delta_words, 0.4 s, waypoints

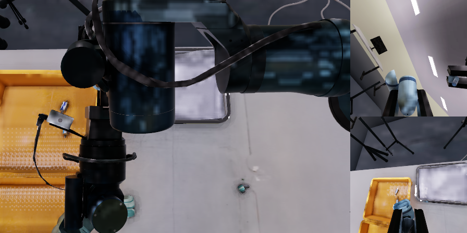R -98 429 310, -27 74 61, 95 29 7, 16. L -136 529 291, 3 -39 92, 37 -85 -37, 23. Camera 860, 0 92 39, 100 0 0

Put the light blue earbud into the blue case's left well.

R right 0 tipaway 0 close 7 L right 13 up 28 near 5 tipaway 15 ccw 17 tipleft 35 close 23
